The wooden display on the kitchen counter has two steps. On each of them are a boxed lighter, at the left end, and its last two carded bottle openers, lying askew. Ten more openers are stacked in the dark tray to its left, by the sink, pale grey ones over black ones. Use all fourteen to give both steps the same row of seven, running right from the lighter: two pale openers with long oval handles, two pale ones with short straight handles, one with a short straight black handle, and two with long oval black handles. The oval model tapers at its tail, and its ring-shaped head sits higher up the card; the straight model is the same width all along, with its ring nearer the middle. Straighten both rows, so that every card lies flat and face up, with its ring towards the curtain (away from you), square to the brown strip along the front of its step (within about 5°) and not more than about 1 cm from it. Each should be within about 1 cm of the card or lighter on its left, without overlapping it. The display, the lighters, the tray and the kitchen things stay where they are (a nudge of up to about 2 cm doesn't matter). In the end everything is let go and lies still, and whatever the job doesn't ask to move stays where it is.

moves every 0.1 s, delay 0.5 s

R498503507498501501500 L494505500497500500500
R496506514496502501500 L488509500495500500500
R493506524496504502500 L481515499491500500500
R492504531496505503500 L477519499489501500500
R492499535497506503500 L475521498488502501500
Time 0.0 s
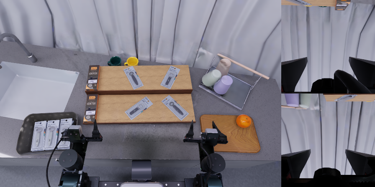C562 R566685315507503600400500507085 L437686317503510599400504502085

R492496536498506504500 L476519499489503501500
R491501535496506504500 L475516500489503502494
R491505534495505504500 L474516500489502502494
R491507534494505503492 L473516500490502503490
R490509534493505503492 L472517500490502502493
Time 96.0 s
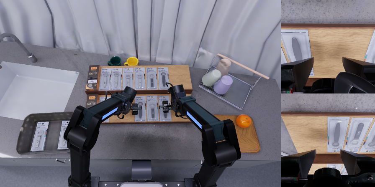C562 R541726350499593537400500499058 L475736346498597524400498498057

R468510502 L469497490
R468511502497501499500 L468497490
R468511502497502499500 L469498489
R468511502497502499500 L469498489501502499500
R468511501497501499500 L469498489
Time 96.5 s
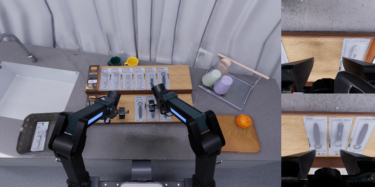C562 R523731352499595532400499499058 L456736340498597524400498497057

R468512501497501498500 L468497490
R477514500497501498500 L469497490
R485515499498501498500 L469498489502502499500
R496511500 L469498489
R500505500 L469498490501503499500
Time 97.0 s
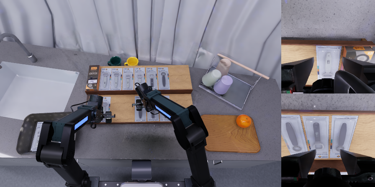C562 R507734355498596529400499499058 L441736335497597524400498496057

R501502500 L469497490502503499500
R502502500 L470498488501503499500
R502503500 L470498489501503499500
R502503500 L470498489501503499500
R502502499 L469498489501503499500
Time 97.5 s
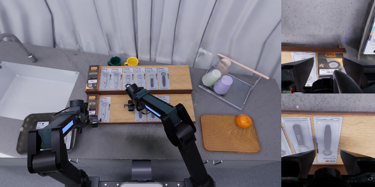C562 R498739355498596527400499499058 L422735329497597524400498495057

R501501499 L469499489501503498500
L471505489501503498500
L476510491501503498500
L486508496502503499500
L490508500503503499500
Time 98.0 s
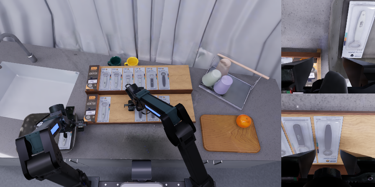C562 R498739355499596527400500499058 L407735324496597524400498494057

L491510500503503499500
L491511498
L493509500
L496507501
L498505502
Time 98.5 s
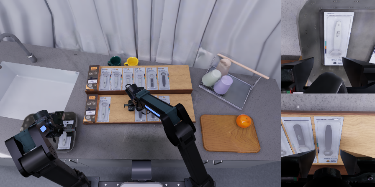C562 R499740355500596527400500499058 L394739319497597524400498495057

L499505503
L499505502
L499505502
L499505502
L501503503
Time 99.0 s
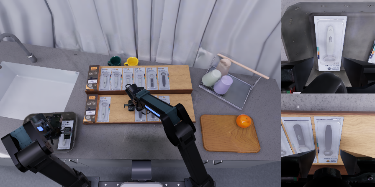C562 R499740355500596527400500499058 L390743317497597524400498495057

L502501503
L502499503
L503499503
L503499503
L503499503
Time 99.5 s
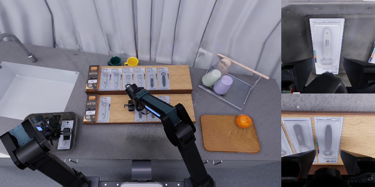C562 R499740355500596527400500499058 L388746317497597524400498496057

L502500502
hold
hold
hold
hold
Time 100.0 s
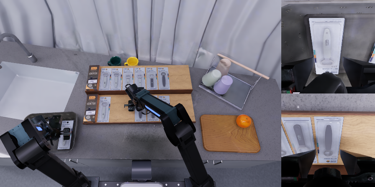C562 R499740355500596527400500499058 L388747317498597525400499496057

R499507501 L500507500
R499514501 L500514500
R499518501 L500518500
R498517502 L500517500
R498513502 L500513501
R498509502 L500510501
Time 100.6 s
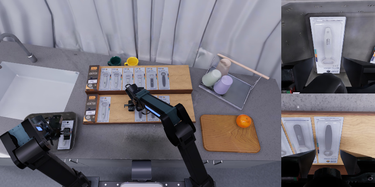C562 R499740355500596526400500499058 L388747318499597526400500497057

R498504502501500501460 L500505501500499500460
R498504502501500501460 L500503500500499500460
R500504501500500500460 L501503499499499500460
R500504501500500500460 L502502499499500500460
R500504501500500500460 L502502498499500500460
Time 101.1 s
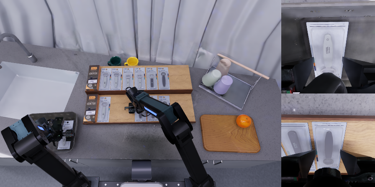C562 R499747355500597526400501499057 L388754318499597526400500497057

R500504501 L501502498499499500460
R500504501 L501502498499499500460
R500497501 L501494498
R500489500 L501487498
R501483500 L501481498
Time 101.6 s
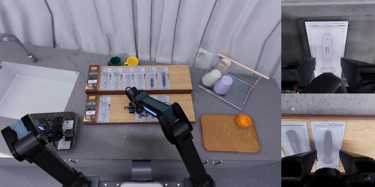C562 R498747355500596527400500499052 L388754318499596527400499497049

R500476500 L499477500
R498480503 L498484501
R498487503 L498492501
R499493502 L498496501
R499493502 L498496501
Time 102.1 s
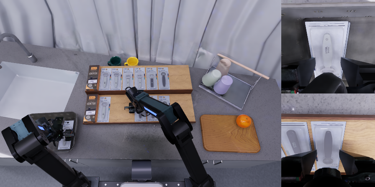C562 R499746354501597525400501499052 L389752317499597525400500496049

R499493502 L497496502
R499493502 L498497502
R499494502 L499498501
R499496502
R499498501
